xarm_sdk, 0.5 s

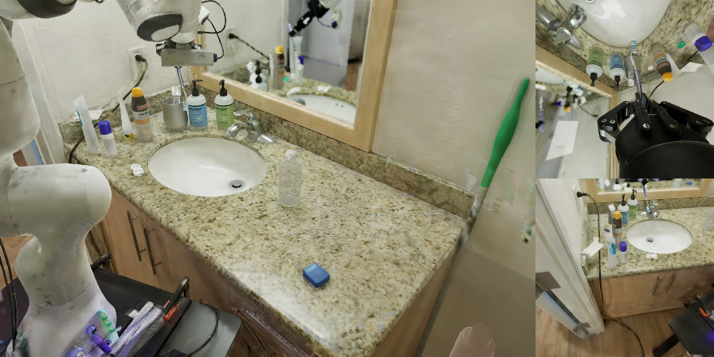R 678 143 286, 49 47 -73, -61 78 9, 11. Camera -312 -538 650, 77 30 -56, 36 -93 0
arm.set_servo_cartesian([677.8, 143.3, 285.8, 172.9, 42.4, -146.8])
arm.set_gripper_position(108)

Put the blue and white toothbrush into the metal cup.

arm.set_servo_cartesian([734.4, 197.9, 302.6, 171.4, 51.5, -144.9])
arm.set_gripper_position(0)
